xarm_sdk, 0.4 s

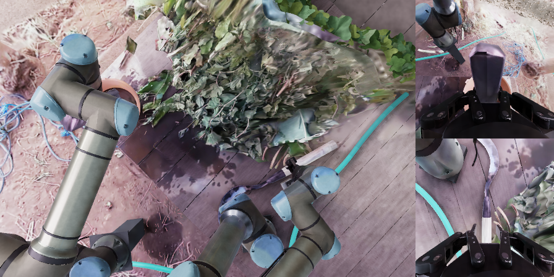R 234 -463 106, 0 0 -100, 93 36 0, 53. L 550 202 290, -23 30 -92, 79 61 0, 50. Camera 350 -148 1195, 6 -1 -100, -13 -99 0
right.set_servo_cartesian([234.0, -462.9, 105.9, -179.9, 0.2, 111.3])
right.set_gripper_position(515)
left.set_servo_cartesian([549.8, 202.0, 289.6, -180.0, -22.5, 127.6])
left.set_gripper_position(490)

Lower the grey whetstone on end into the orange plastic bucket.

right.set_servo_cartesian([233.9, -462.8, 105.8, -179.9, 0.0, 111.3])
right.set_gripper_position(508)
left.set_servo_cartesian([552.2, 208.7, 176.5, -180.3, -27.8, 132.3])
left.set_gripper_position(95)
